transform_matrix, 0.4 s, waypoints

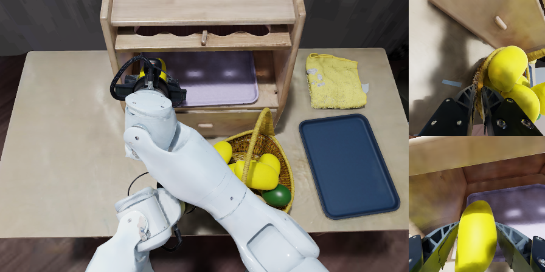R 577 113 229, 79 13 -59, 3 -98 -17, 59. L 360 -1 78, 45 -42 -79, 24 -80 56, 11. Camera 149 1 870, 41 -1 -91, -1 -100 1
right matrix: 0.607 0.030 0.794 0.577 -0.118 -0.985 0.127 0.113 0.786 -0.170 -0.594 0.229; gripper: 0.059
left matrix: 0.860 0.241 0.451 0.360 0.440 -0.796 -0.415 -0.001 0.259 0.555 -0.790 0.078; gripper: 0.011

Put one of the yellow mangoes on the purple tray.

right matrix: 0.606 0.021 0.795 0.597 -0.122 -0.985 0.119 0.119 0.786 -0.169 -0.595 0.212; gripper: 0.042
left matrix: 0.859 0.241 0.451 0.360 0.441 -0.796 -0.415 -0.001 0.259 0.555 -0.790 0.078; gripper: 0.000
